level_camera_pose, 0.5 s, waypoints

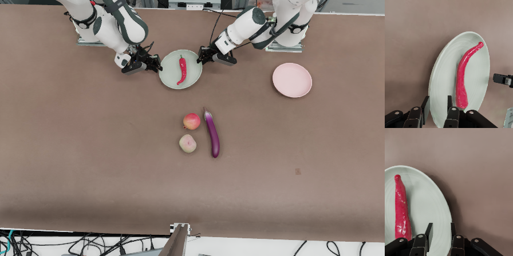R -166 998 642, 54 84 -1, -84 54 5, 29. L 48 971 670, -60 80 -4, -79 -60 -14, 30. Camera 1051, 0 95 32, 100 0 0
R458749411554584499416554505029 L512743417440580496421440486030

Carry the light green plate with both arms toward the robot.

R450730413555584498416555503089 L524728417446584493417446488089
